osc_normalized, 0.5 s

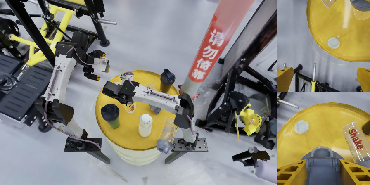R 249 42 213, 64 -4 -76, -3 -100 3, 42. L 336 185 302, 28 -43 -86, -88 25 -41, 93. Camera -199 -17 986, 49 0 -87, 0 -100 0

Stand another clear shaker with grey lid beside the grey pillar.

[-0.002, 0.001, 0.001, 0.003, 0.002, 0.001, 0.20, 0.000, 0.000, 0.000, 0.000, 0.000, 0.000, -0.99]
